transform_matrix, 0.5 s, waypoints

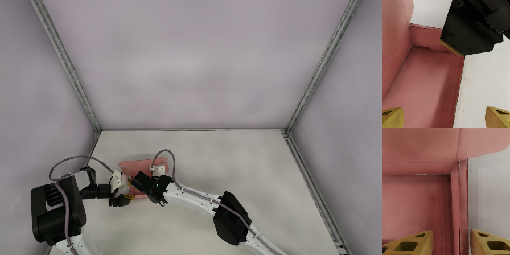R 355 169 49, 60 5 -80, 10 -100 1, 27. L 322 289 76, 27 -82 -50, -95 -32 1, 59. Camera -73 42 861, 70 -2 -71, -1 -100 1
right matrix: 0.795 0.099 0.598 0.355 0.083 -0.995 0.054 0.169 0.601 0.007 -0.799 0.049; gripper: 0.027
left matrix: 0.172 -0.947 0.270 0.322 -0.475 -0.320 -0.820 0.289 0.863 0.013 -0.505 0.076; gripper: 0.059

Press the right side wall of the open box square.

right matrix: 0.799 0.099 0.592 0.362 0.090 -0.995 0.045 0.164 0.594 0.018 -0.804 0.039; gripper: 0.026
left matrix: 0.172 -0.948 0.270 0.322 -0.474 -0.319 -0.820 0.289 0.863 0.013 -0.504 0.076; gripper: 0.060
